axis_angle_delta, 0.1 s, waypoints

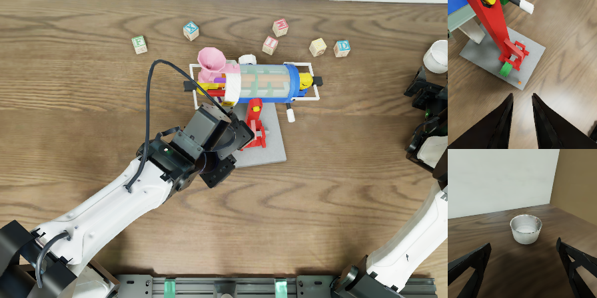R 501 -532 57, 93 -32 -19, -32 -95 1, 100. L 273 4 107, 31 -42 -85, -79 -62 2, 30. Camera 40 33 856, 32 -3 -95, 0 -100 4

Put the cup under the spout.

right position: 0.0 -0.3 -0.2; rotation: 0.70 0.31 -0.65 0.5; gripper: 10.1
left position: 0.1 0.4 -1.4; rotation: 0.51 0.09 0.86 2.8; gripper: 3.0
